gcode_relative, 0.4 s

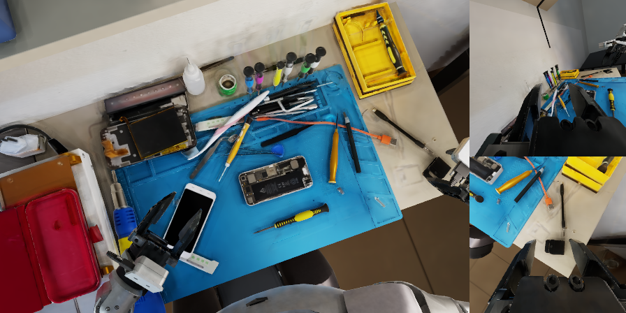R 136 -376 53, 48 31 -82, 53 -85 -1, 55. L 201 49 163, 55 -82 15, -75 -56 -35, 41. Camera 131 -5 867, 16 -6 -99, -32 -95 0

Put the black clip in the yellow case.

T1 G91 G1 X-5.8 Y0.0 Z-2.3 A-0.2 B0.0 C0.5 S54.9
T2 G91 G1 X0.0 Y0.0 Z0.0 A0.0 B0.0 C0.0 S39.7
